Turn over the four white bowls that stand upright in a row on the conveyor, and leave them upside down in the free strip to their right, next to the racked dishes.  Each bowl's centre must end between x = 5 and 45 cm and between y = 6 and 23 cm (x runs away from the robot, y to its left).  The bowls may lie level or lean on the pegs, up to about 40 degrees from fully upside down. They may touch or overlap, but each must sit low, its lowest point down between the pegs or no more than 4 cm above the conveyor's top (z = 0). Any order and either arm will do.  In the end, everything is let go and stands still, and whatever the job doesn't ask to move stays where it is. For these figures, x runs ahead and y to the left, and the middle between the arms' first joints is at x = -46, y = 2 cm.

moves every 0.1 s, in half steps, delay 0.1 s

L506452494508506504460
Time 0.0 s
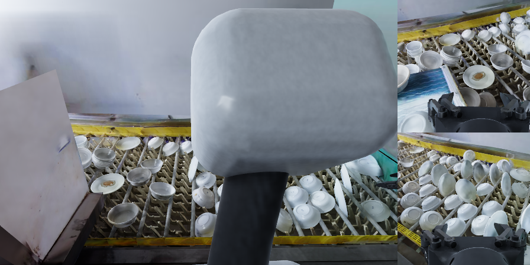C525 R644619406459559569586499552090e643592270 L358619421535562571590498457090e367595291

L513402487518510507460
L517370487524512509460
L521376487523512511471
L521378487521510513483
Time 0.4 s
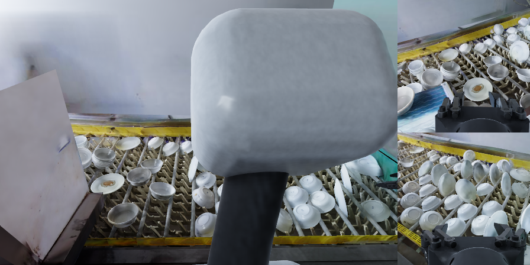C525 R644619406459559569586499552090e643592270 L360601419537555575587508451044e367595290

L525376485519510513493
L527378485517508515500
L527380485517506517500
L531382484515504521500
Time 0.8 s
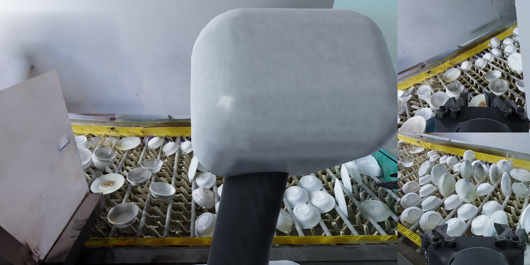C525 R644619406459559569586499552090e643592270 L365577416536550579582523448032e368588290

L537382484513504523500e515432487
L543382482509502524500e521416485
L539390480505498526500
L545394482499496530500
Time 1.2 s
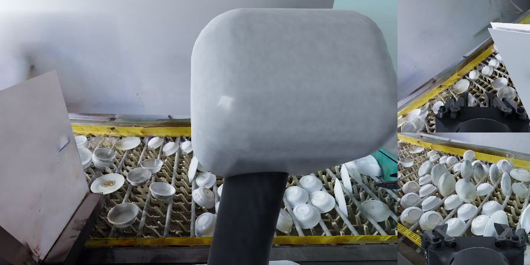C525 R644619406459559569586499552090e643592270 L374551412529549582575542449032e373572288

L549394482496496532500
L563398481494496534500e569374485
L567406483492494534500e583374482
L563440487494492532500
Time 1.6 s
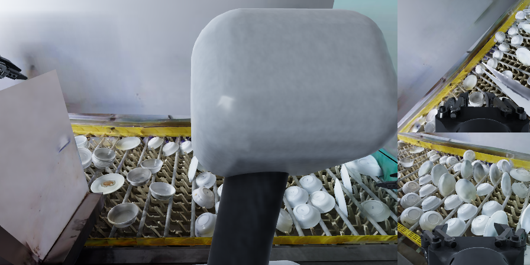C525 R644619406459559569586499552090e643592270 L385533409516557581566555448032e382554287

L564466493497494526500
L564484497495496526500e555444477
L546488498497498518500e551452478
L544504498499498516500
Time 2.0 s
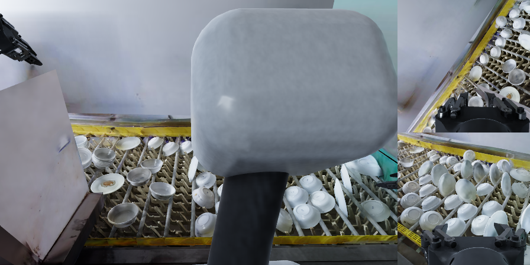C525 R644619406459559569586499552090e643592270 L400525408501561579555566449032e394539284

L550522502501498518500
L574526502501500522500
L552518500501500516500e543470468
L546528502501498514500e546470464
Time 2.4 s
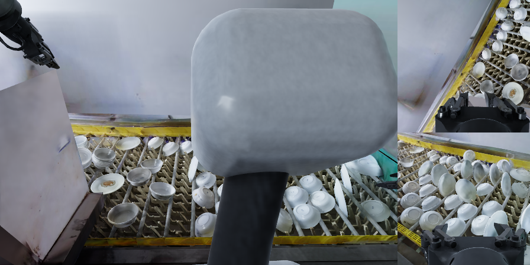C525 R644619406459559569586499552090e643592270 L409528408494560580549571450032e399536280

L542538502503494516500
L558552505501498518500
L546538502501502514500e531484478
L542540504500502510500e537482476
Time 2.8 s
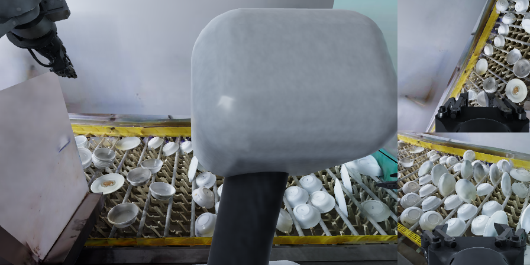C525 R644619406459559569586499552090e643592270 L418535410486557581542577453032e405532275

L536548506502496510500
L546564508501496512500
L534546504500498510500e551476480
L528546505500498506500
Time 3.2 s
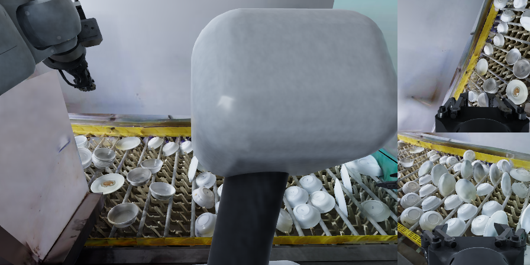C525 R644619406459559569586499552090e643592270 L427543412481554582537581455032e413528271

L529552511500498504500
L539568512498498504500e546478500
L526552509e550478496
L523552511
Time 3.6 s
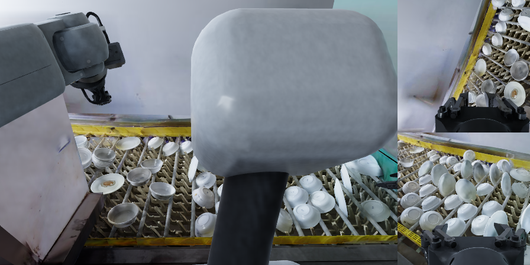C525 R644619406459559569586499552090e643592270 L434553414479553582536582456032e421524271

L525556515502498502500
L535574516e537482516
L526556509e550480506
L517552511498498500500
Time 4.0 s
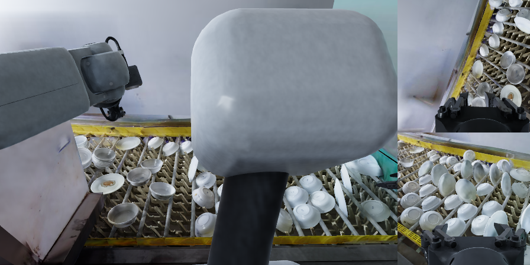C525 R644619406459559569586499552090e643592270 L439564417478552582536583457032e427521273

L519558517500496496500
L529574517e545482530
L523554511e559482513
L515552511498498500500
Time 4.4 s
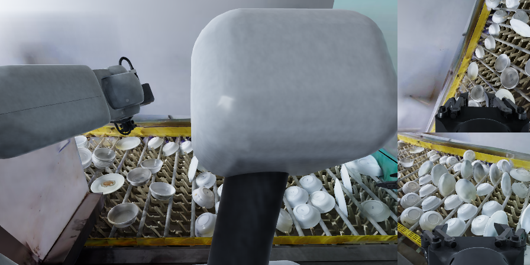C525 R644619406459559569586499552090e643592270 L444574420478552582538582458032e433519277

L519560517500498496500
L529574519498498494500
L521554513
L519552513498500496500
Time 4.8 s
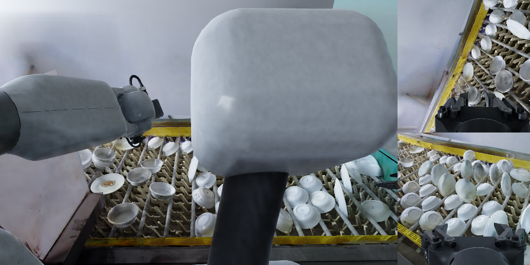C525 R644619406459559569586499552090e643592270 L448585424477553582541581459032e438517284

L523560519500500494500
L527574519498500494500
L519554513
L517552513498500496500
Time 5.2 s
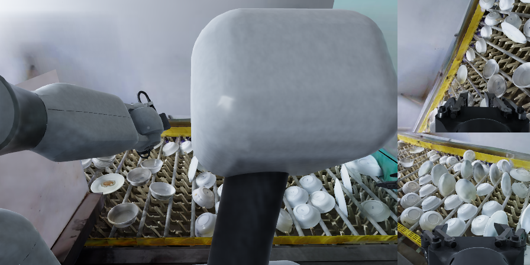C525 R644619406459559569586499552090e643592270 L452597428479554582544580459032e439516294

L521560519500498492500
L525576519498498492500e478512575
L519554513e469514558
L519556511496500492500
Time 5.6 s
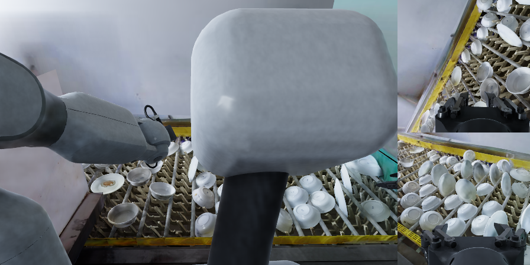C525 R644619406459559569586499552090e643592270 L456609431480555581548578459032e438518306

L521560517500500490500
L521572521498498490500
L515554513498498494500e477522559
L517550517500500494500e467528562
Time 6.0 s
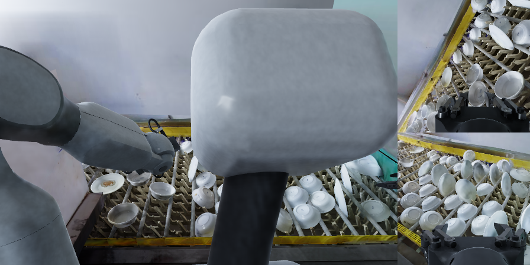C525 R644619406459559569586499552090e643592270 L460620435483556581553575460032e436521317

L519558521500500492500
L523570523498498490500
L515548515498498492500e479532555
L515548517498498494500e469540556
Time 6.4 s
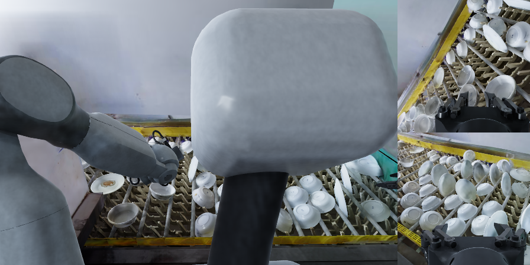C525 R644619406459559569586499552090e643592270 L463630438485557581557572460032e433526328

L517558523498498490500
L521572523497498488500
L513548517500498492500
L513550515498498494500e474546549
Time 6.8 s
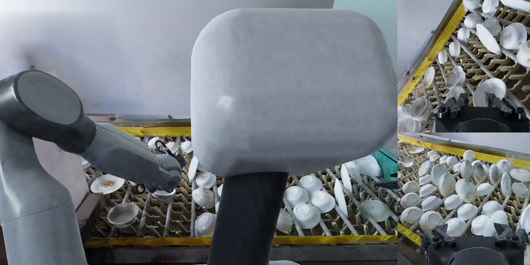C525 R644619406459559569586499552090e643592270 L466643442488559580562567459032e429535341

L517558523498498492500e469560556
L517570523497498488500
L515546519500500492500
L509538516498498494500
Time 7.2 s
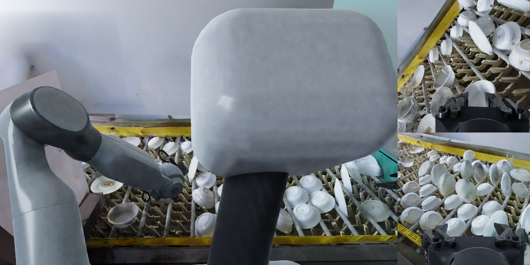C525 R644619406459559569586499552090e643592270 L469653446490561579566564459032e426544349

L509536516500498494500e481542529
L509536512500498494500e475546529
L506532508498498494500
L506522510
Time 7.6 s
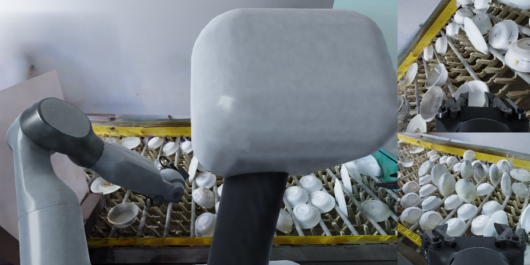C525 R644619406459559569586499552090e643592270 L471660448491562578569561460032e424551355

L504516510
L506514508500500498500e486522511
L504514506e483524511
L502514506500498496500
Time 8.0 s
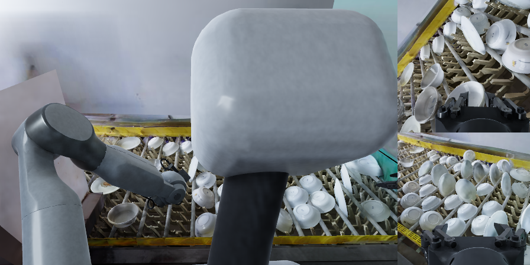C525 R644619406459559569586499552090e643592270 L472663450492562578569560460032e424554357

L502514506
L502508506
L500504504
Le492506500
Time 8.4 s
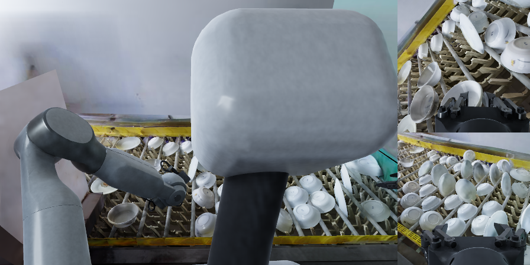C525 R644619406459559569586499552090e643592270 L472665451493562578571558460032e422557359

Le492506500
hold
hold
hold
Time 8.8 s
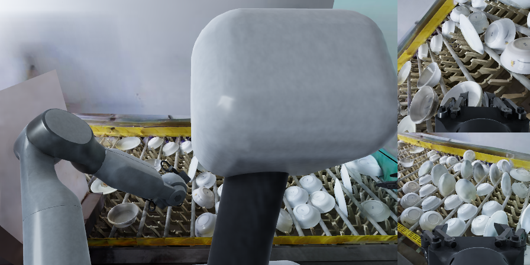C525 R644619406459559569586499552090e643592270 L472665451493562578571558460032e422559360

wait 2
L499520514498500498500
L497542530496500496500
L496550536496498496491
L496546536498498496491
L498538532498500498493e497540520
